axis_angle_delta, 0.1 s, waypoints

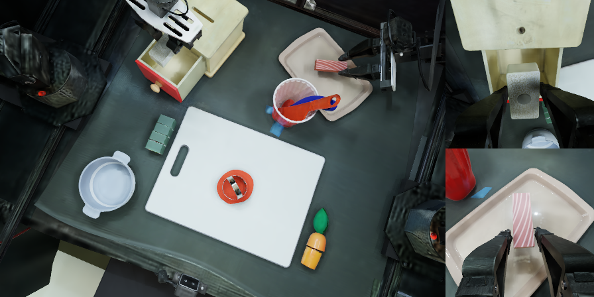R 287 -151 53, -23 78 -58, 96 27 -1, 24. L 139 224 150, 1 1 -100, -26 -97 -1, 35. Camera -100 15 697, 14 4 -99, 37 -93 1

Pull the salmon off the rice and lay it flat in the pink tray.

right position: 0.1 0.0 -0.1; rotation: 0.39 0.04 -0.92 0.7; gripper: 1.8
left position: 0.0 0.0 0.0; rotation: -0.10 0.01 -1.00 0.1; gripper: 0.0
